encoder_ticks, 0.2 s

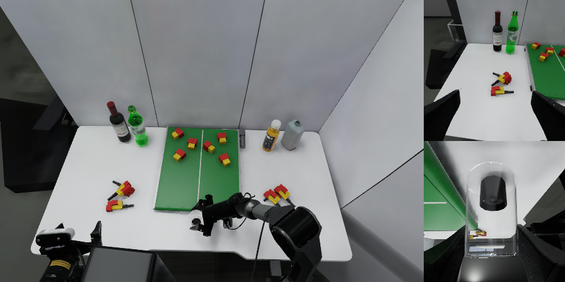R joints 40 105 -45 81 31 57, 213 9 78, 0 67 -74, -100 1 0, 61. L joints -1 0 -28 8 60 -7, 113 328 269, 87 11 -48, 12 -99 -2, 99. Camera -88 -39 1027, 57 0 -82, 4 -100 3
2508,3243,1538,2964,2398,2702,61,2033,2050,1724,2136,2725,1963,99

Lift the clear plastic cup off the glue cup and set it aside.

2509,3232,1534,2941,2402,2729,55,2033,2050,1724,2136,2725,1963,99
